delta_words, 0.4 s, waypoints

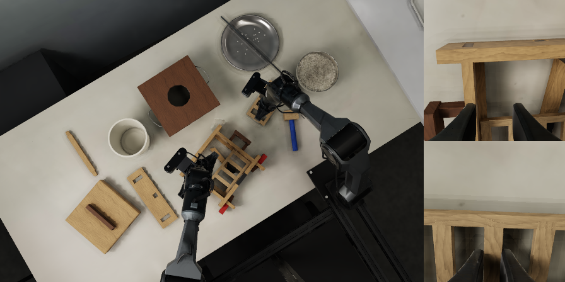R 191 1309 258, -1 100 1, 57 0 82, 12. L -35 1226 25, -2 99 11, 64 -7 76, 26. Camera 1331, 0 100 10, 100 0 0

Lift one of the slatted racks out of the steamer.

R right 1 down 11 near 1 tipnear 1 close 12 L right 52 down 10 away 2 tipnear 1 close 1
